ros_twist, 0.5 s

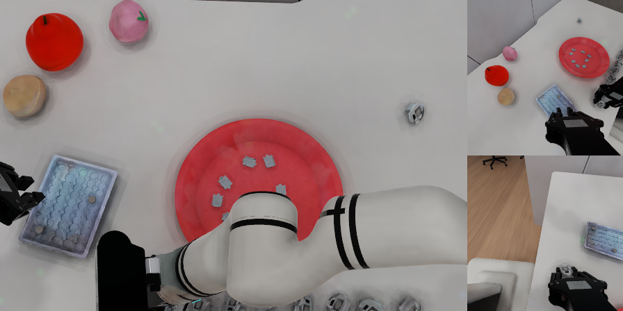R 198 170 30, -4 47 -88, 99 15 3, 31. L 310 290 134, 23 -29 -93, -78 -63 0, 19. Camera 109 38 780, 36 1 -93, 2 -100 0

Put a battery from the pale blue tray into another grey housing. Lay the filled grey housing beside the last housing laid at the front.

right_twist: {linear: {x: 0.000, y: 0.000, z: -0.014}, angular: {x: 0.00, y: 0.00, z: 0.00}}
right_gripper: {position: 0.018}
left_twist: {linear: {x: -0.005, y: 0.010, z: -0.020}, angular: {x: -0.01, y: 0.00, z: 0.02}}
left_gripper: {position: 0.020}
